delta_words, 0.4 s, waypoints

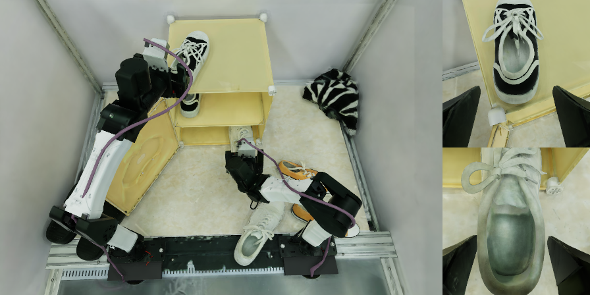R 87 922 438, 2 44 90, 100 -6 1, 85. L -143 562 537, 30 21 93, 95 0 -31, 85. Camera 996, 0 88 47, 100 0 0

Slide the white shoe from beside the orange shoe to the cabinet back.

R left 12 down 9 near 9 tipaway 11 ccw 2 tipleft 3 open 1 L right 0 open 1
